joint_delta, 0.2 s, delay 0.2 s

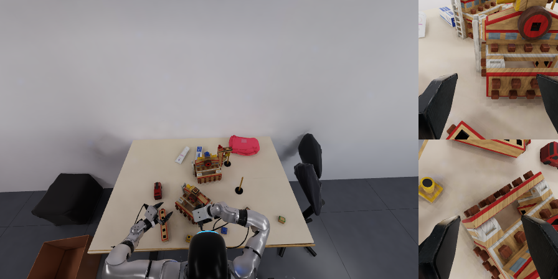R joints -88 -50 59 -26 41 45 42, 241 56 141, 5 68 -73, 88 31 35, 54. L joints -9 104 -44 -10 -89 -36 -27, 275 219 135, 76 -60 -25, -62 -79 0, 72. Camera -61 -8 1004, 70 1 -72, 2 -100 1

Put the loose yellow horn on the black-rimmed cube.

R395591613516411498587501 L502501498507501500499501
